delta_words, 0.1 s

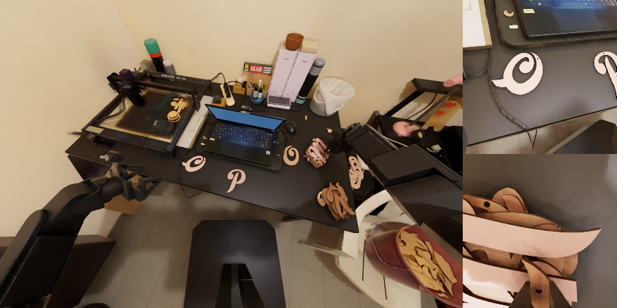R 492 586 360, -8 99 10, 69 13 -71, 12. L -278 442 176, 52 59 62, 84 -22 -50, 99. Base. Camera 644, 1 86 50, 100 -1 0

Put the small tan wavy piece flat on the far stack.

R left 3 down 3 away 1 tipaway 0 close 3 L right 0 tipaway 0 close 1 B500500500
